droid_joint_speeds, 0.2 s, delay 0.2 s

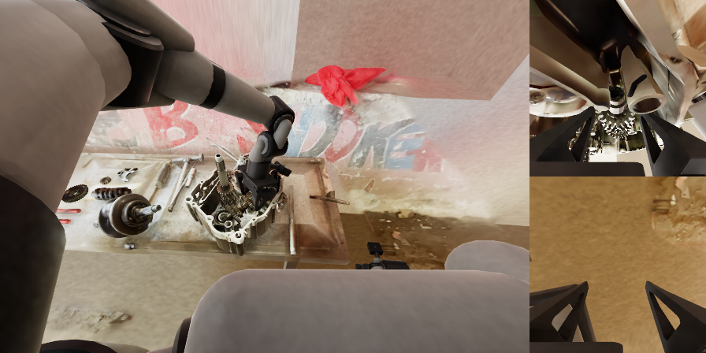R joints 35 21 14 -109 5 56 -2, 290 -358 -269, 24 -20 -95, -14 -98 17, 89. L joints -93 16 -100 -82 89 73 -14, 387 98 86, -24 20 -95, -82 -57 9, 68. Torso joints 291. Base. Camera 65 60 516, 69 0 -72, 0 -100 0

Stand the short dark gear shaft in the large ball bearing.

[0.00, 0.00, 0.00, 0.00, 0.00, 0.00, 0.00, 0.01, -0.01, -0.01, 0.03, 0.01, -0.03, 0.00, -0.06, 0.97, 0.000, 0.000, 0.000, 0.00]
